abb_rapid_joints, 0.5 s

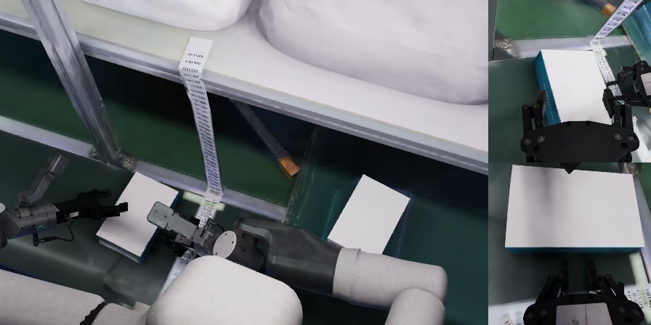R joints 66 5 -105 -97 65 32 -15, 278 245 26, 16 71 -69, 98 -7 16, 23. L joints -32 106 93 -104 -100 -18 -43, 282 381 67, 68 -57 -46, -33 -80 51, 70. Camera -62 -63 1279, 40 16 -90, 38 -93 0
T_ROB_R: MoveAbsJ [66.4,5.5,-104.5,-96.5,65.2,32.4,-15.4], vmax, fine, tool0;
T_ROB_R: g_MoveTo 23.2;
T_ROB_L: MoveAbsJ [-31.6,106.0,92.9,-103.7,-100.5,-17.9,-43.3], vmax, fine, tool0;
T_ROB_L: g_MoveTo 69.8;

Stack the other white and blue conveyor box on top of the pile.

T_ROB_R: MoveAbsJ [64.6,3.1,-104.3,-93.1,64.1,32.2,-14.6], vmax, fine, tool0;
T_ROB_R: g_MoveTo 24.0;
T_ROB_L: MoveAbsJ [-30.7,102.5,94.7,-102.8,-99.6,-20.6,-41.2], vmax, fine, tool0;
